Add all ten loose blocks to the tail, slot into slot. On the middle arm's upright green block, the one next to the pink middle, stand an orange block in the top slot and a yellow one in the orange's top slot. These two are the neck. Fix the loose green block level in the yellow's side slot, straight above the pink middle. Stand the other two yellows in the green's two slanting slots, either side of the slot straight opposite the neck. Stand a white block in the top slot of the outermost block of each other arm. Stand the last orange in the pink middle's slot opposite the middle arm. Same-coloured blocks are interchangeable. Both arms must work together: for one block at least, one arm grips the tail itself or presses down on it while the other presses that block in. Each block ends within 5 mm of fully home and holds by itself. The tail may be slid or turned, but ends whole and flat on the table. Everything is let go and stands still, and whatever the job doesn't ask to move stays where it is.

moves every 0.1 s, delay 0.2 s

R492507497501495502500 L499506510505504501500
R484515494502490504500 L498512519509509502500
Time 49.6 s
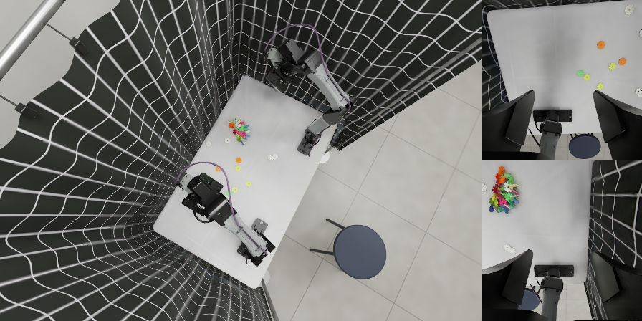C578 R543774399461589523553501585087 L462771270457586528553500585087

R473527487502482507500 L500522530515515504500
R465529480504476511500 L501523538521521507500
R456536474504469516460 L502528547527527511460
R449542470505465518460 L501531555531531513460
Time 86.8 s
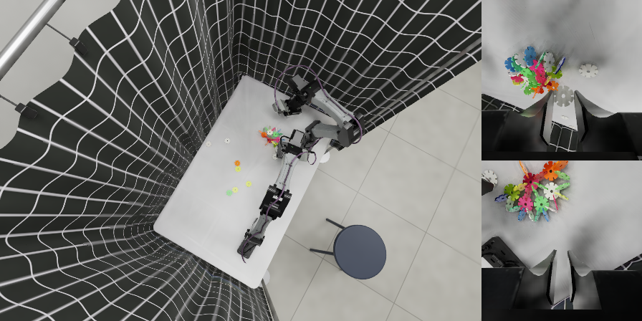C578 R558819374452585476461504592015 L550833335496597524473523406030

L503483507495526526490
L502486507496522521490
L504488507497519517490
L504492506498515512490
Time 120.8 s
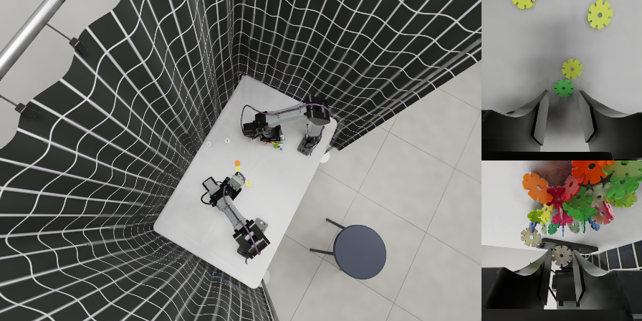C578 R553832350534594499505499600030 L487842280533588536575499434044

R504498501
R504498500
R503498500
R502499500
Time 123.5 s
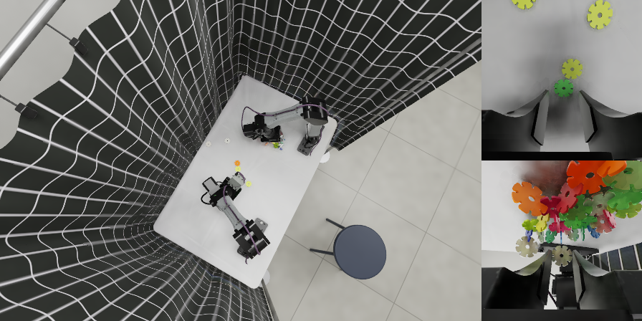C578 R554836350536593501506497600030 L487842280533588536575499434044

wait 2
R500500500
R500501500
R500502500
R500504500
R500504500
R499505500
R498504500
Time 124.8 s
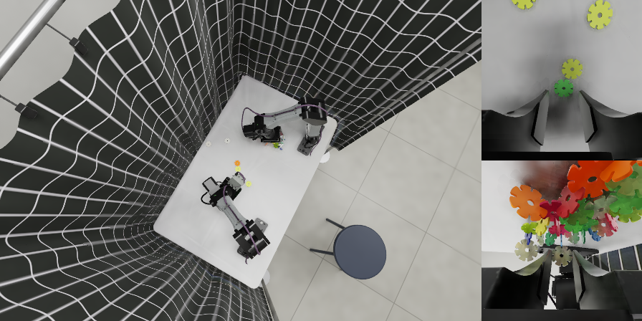C578 R554837350537593501506497600030 L487842280533588536575499434044

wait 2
R500501500
R500502500
R500502500
hold
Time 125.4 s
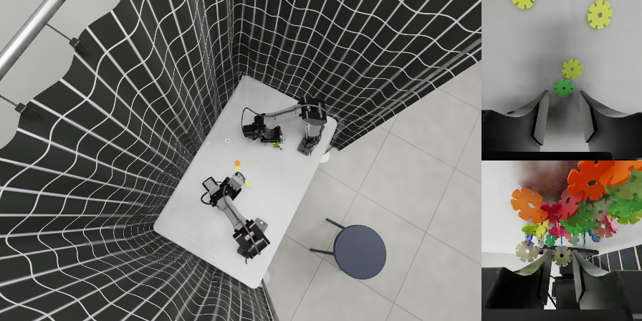C578 R554837350536593501506497600030 L487842280533588536575499434044

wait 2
R500502500
R500503500
R500504500
R498504500
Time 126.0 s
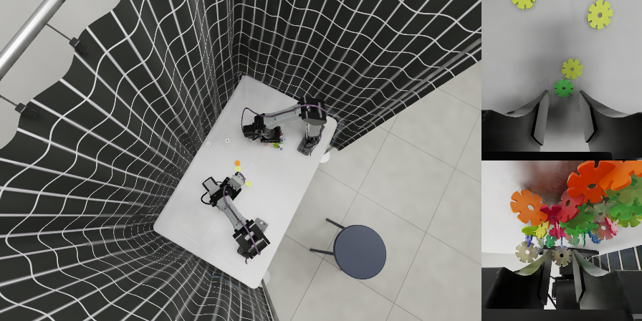C578 R554838350537593501506497600030 L487842280533588536575499434044

R495507501500500503490
R491511501501500505490
R482516501501500508490
R474523502501500512490
R470526502501500514490
R465529502501500517490
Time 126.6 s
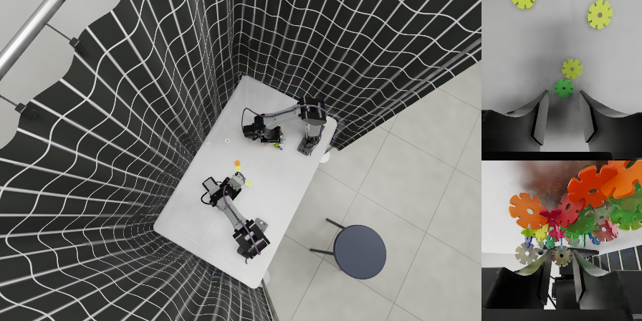C578 R554838350537593501506496600030 L487842280533588536575499434044

R465526502501500517490
R465525502501500517490
R476517501501500511490
R487510501501500506490
R494503500500500503490
R501497500500500500490
R499497500
R499498500
R499498500
R499498500
R499498500
R499498500
R499498500
R499498500
R498496500
R498494500
R498495500500500501515
R498495500500500501515
R498495500500500501514
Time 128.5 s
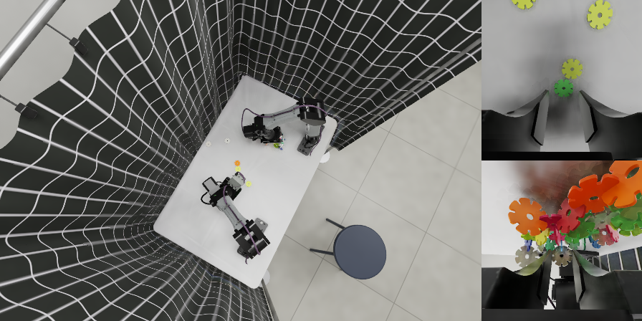C578 R554839350537593501506496600030 L487842280533588536575499434044

R498495500
R498495500
R498495500
R498495500
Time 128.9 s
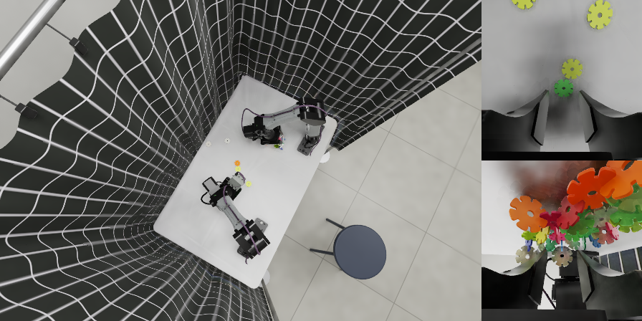C578 R554839350537593501506496600044 L487842280533588536575499434044

R497490500
R497485500500500500500
R497479500
R498475500
R495472498498500501500
R493471497495500504500
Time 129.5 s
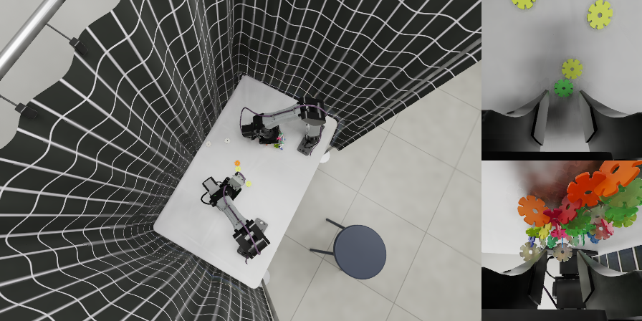C578 R551835350535594501506497600044 L487842280533588536575499434044

R484476490490498512500
R476481483485497519500
R464485475480495527500
R450488469476493535500
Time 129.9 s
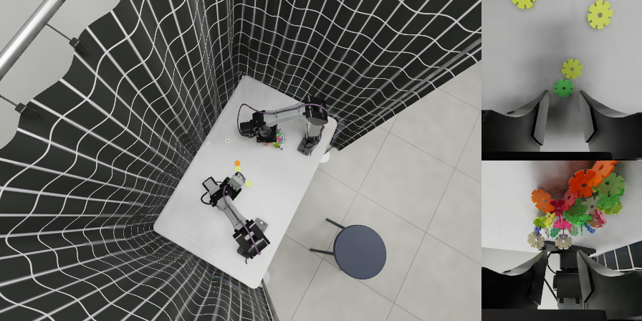C578 R547829349527596498504501600044 L487842280533588536575499434044

R440491466474490541500
R437493466474488544500
R439496466475485544500
R440497466477484545500
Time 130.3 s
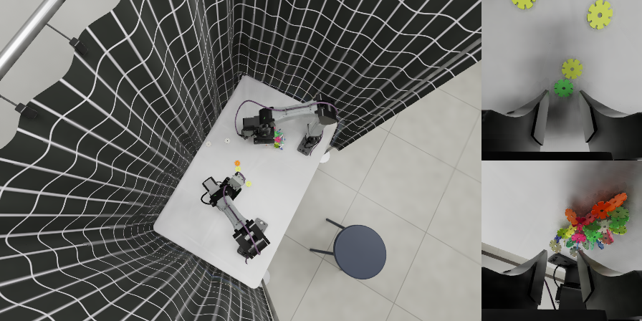C578 R535825341496598479493521598044 L487842280533588536575499434044

R438494467478482547500
R435490467479481550500
R433486467481479553500
R433482468483478554500
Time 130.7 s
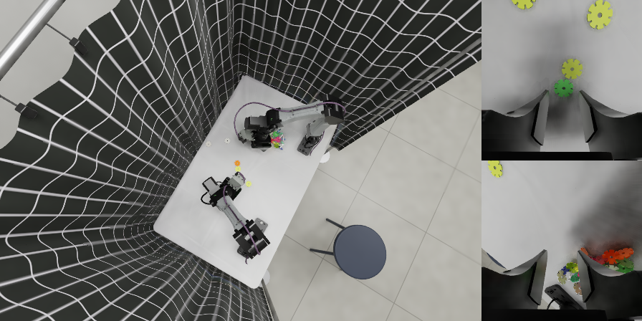C578 R524828333470586458471533590044 L487842280533588536575499434044

R435480468485477555500
R436479469486477556500
R443485471488478552500
R451488474490479547500
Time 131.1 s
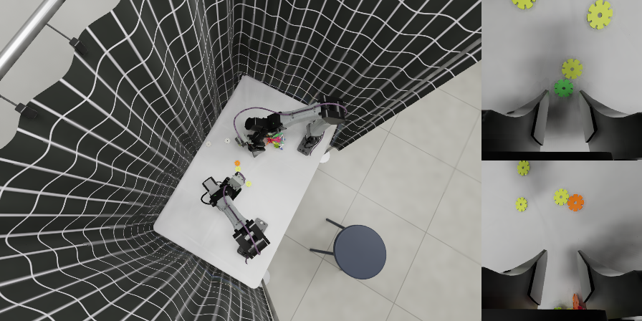C578 R510830325449562441444528578044 L487842280533588536575499434044

R459488478493482543500
R465488480494484539500
R476494485496487531500
R485499488497490523500
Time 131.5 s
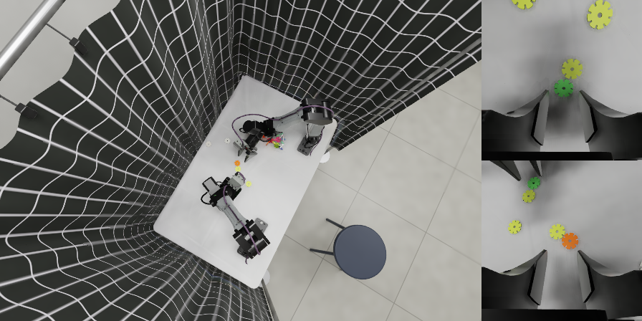C578 R499835319443542429428515567044 L487842280533588536575499434044

R492494490497492518500
R495489492498493515500
R497487493498494513500
R498488493498494511500
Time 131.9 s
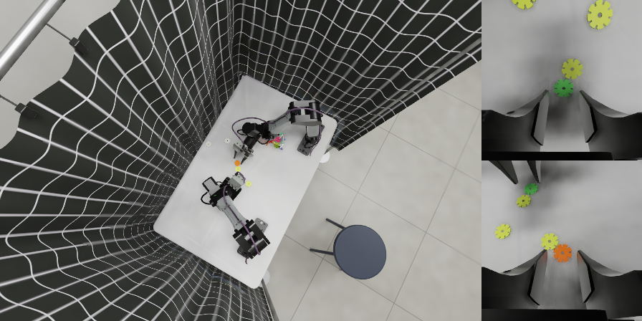C578 R496837318442535426424508564044 L487842280533588536575499434044

R499490494498495510500
R499491494498495509500
R499492495499496508500
R498493497499497507500
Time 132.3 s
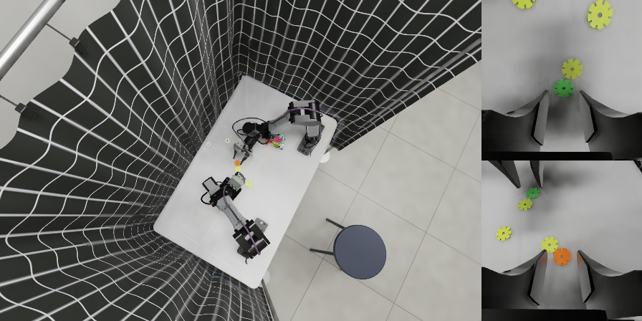C578 R496836317443532425422506562044 L487842280533588536575499434044

R497493498500499506500
R497495499500500504500
R498497500
R498498501
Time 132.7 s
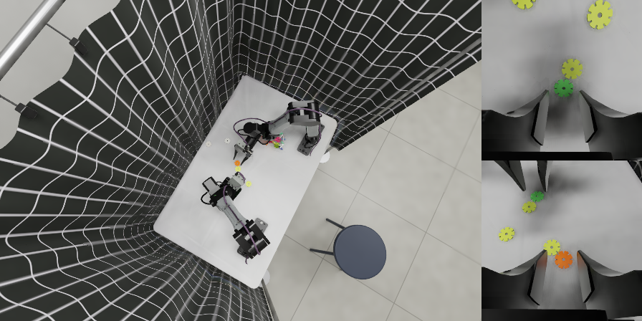C578 R496835316443528423420503560044 L487842280533588536575499434044

hold
hold
hold
R499508502500500500500
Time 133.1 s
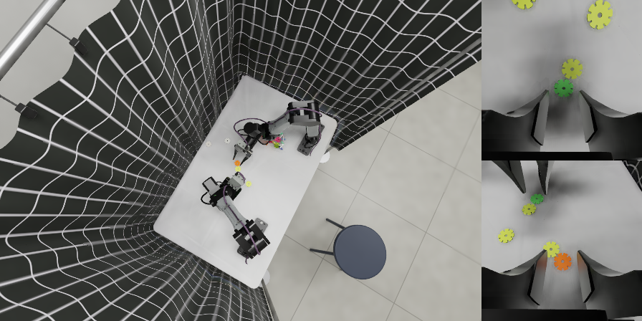C578 R495834316443528423420502560044 L487842280533588536575499434044

R499515502
R499516502
R500514502
R499509502
R498509502
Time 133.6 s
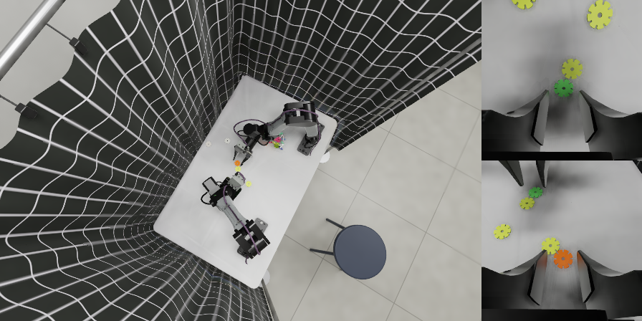C578 R496839316443529423420503560044 L487842280533588536575499434044

R499507502
R499506502
R499505502
R499505502
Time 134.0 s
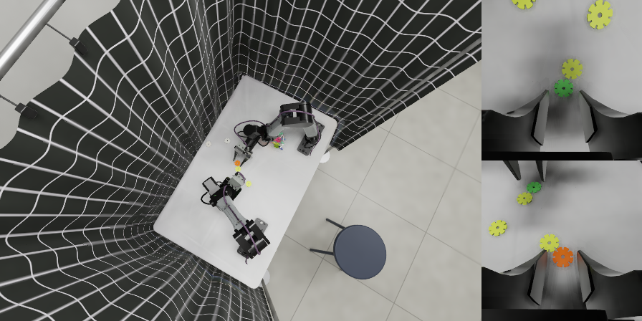C578 R495842316443528423420502560044 L487842280533588536575499434044

R501506503500500499500
R503507503500500498500
R504508503500500497500
R504508503500500496500
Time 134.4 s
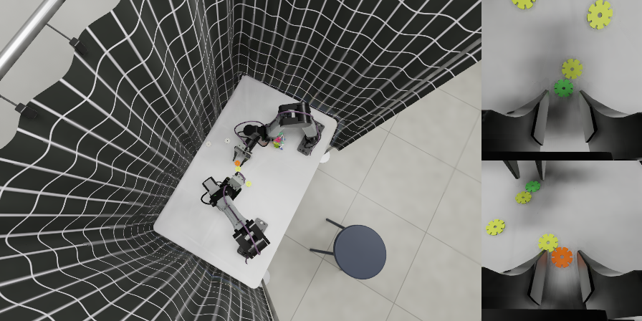C578 R495843316443528423420501560044 L487842280533588536575499434044

R504508503500500496500
R504508503500500496500
R504508502500500496500
R504508502500500496500
R504508502500500496500
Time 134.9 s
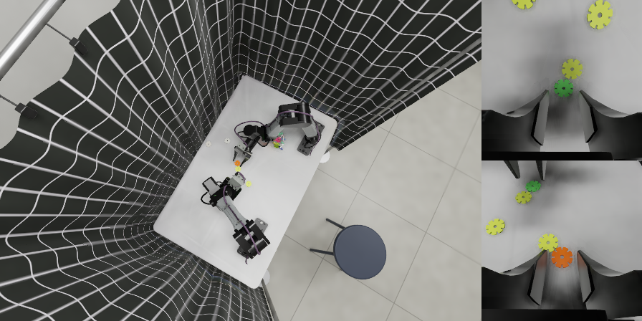C578 R495843316443527422420501559044 L487842280533588536575499434044

R504508502500500496500
R503507502500501496500
R503507502500501496500
R503507502500501496500
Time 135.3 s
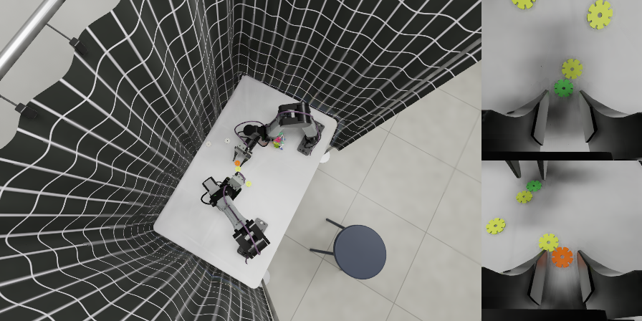C578 R495843316444527422419500559044 L487842280533588536575499434044

R503507502500501496500
R503507501500501496500
R502506501500501496500
R502506501500501497460
R502506501500501497460
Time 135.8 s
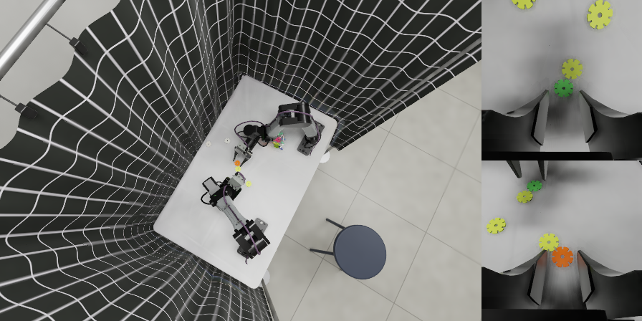C578 R495843316444527422419500558044 L487842280533588536575499434044

R503506501500501496471
R502506501500501496471
R502506500500501496471
R497493499499500502490
R491481497499499508490
R493477498499499507490
R495474498499499504490
R497467499500501501490
R497459500501502499490
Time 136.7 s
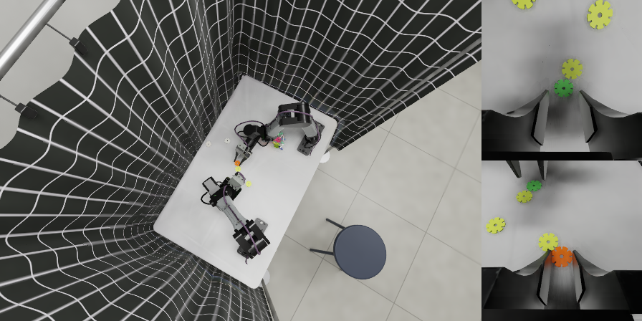C578 R495843316444527422419500558030 L487842280533588536575499434044

R507459509507506493490
R515459517512509488490
R527461527519511482490
R536466534525511478490
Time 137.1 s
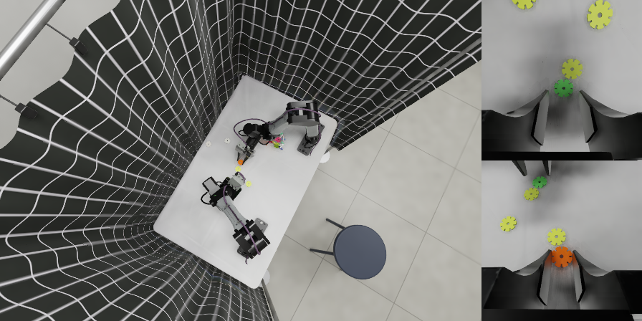C578 R501838318446539425422511562030 L487842280533588536575499434044

R542474538530509475490
R546480539533507473490
R547484539534504472490
R548484538535500473490
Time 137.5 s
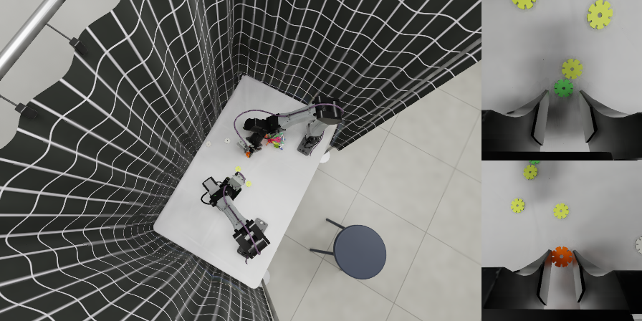C578 R512831328454568443433514572030 L487842280533588536575499434044

R546482537536496474490
R544483536536493475490
R541488536536490475490
R541489536536488475490
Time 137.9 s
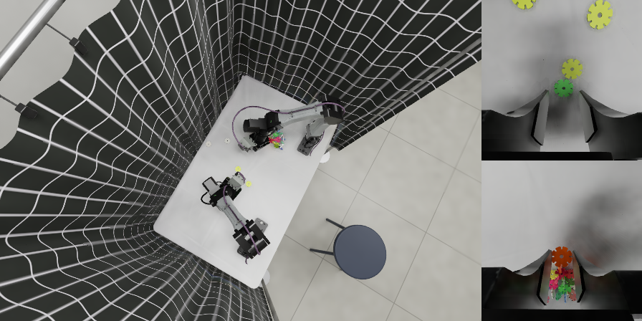C578 R525828338479593470436511576030 L487842280533588536575499434044

R534490533532487478490
R528490530528486482490
R520493526523487486490
R514495521520487490490
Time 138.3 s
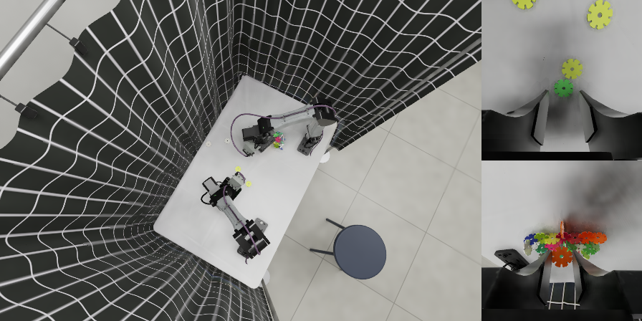C578 R537830346511599498431509572030 L487842280533588536575499434044

R507498515514489494490
R504501510510491497490
R501499508507493500490
R501497506505494501490
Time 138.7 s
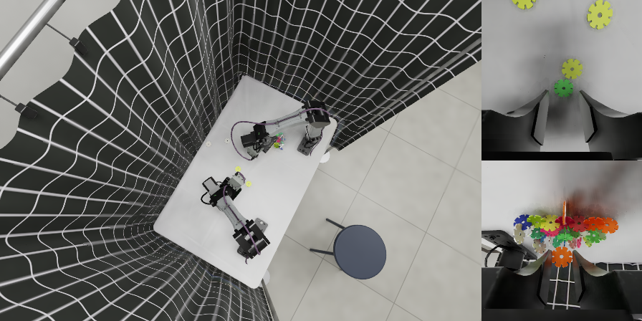C578 R542832350522597513426508567030 L487842280533588536575499434044

R498495504504495503490
R497495503503495503490
R496494502503496503490
R496494502502496503490
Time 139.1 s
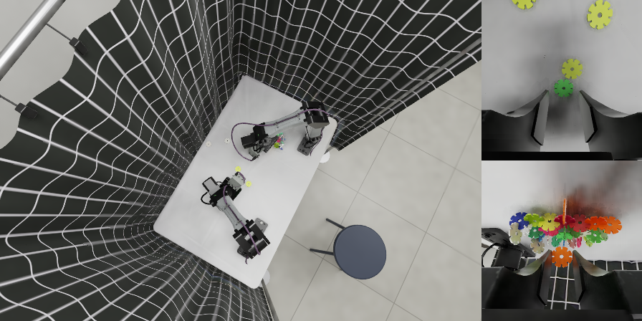C578 R543833351524596515426508567030 L487842280533588536575499434044

R496494501502496503490
R497495501501497503490
R497495500500499503490
R498496500
